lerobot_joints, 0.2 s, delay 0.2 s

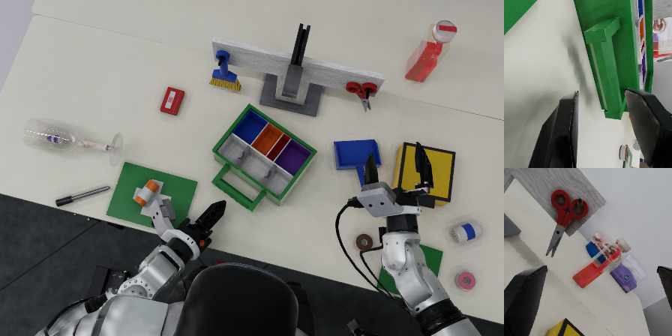R joints -23 -74 37 -22 24 3 -29, 355 -177 159, 96 27 0, 19 -68 71, 80. L joints 20 46 -29 -44 -98 -15 23, 211 98 48, 84 -36 -42, 29 -35 89, 34. Camera 74 -2 940, 25 6 -97, 24 -97 0
{"right_j1.pos": -22.7, "right_j2.pos": -74.5, "right_j3.pos": 36.9, "right_j4.pos": -21.8, "right_j5.pos": 24.4, "right_j6.pos": 3.4, "right_j7.pos": -28.6, "right_grip.pos": 98, "left_j1.pos": 19.9, "left_j2.pos": 45.8, "left_j3.pos": -28.8, "left_j4.pos": -44.0, "left_j5.pos": -97.5, "left_j6.pos": -15.5, "left_j7.pos": 22.5, "left_grip.pos": 41}

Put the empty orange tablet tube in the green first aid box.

{"right_j1.pos": -22.7, "right_j2.pos": -74.5, "right_j3.pos": 36.9, "right_j4.pos": -21.8, "right_j5.pos": 24.4, "right_j6.pos": 3.4, "right_j7.pos": -28.6, "right_grip.pos": 100, "left_j1.pos": 30.7, "left_j2.pos": 65.3, "left_j3.pos": -17.2, "left_j4.pos": -42.3, "left_j5.pos": -85.8, "left_j6.pos": -13.3, "left_j7.pos": 11.2, "left_grip.pos": 47}
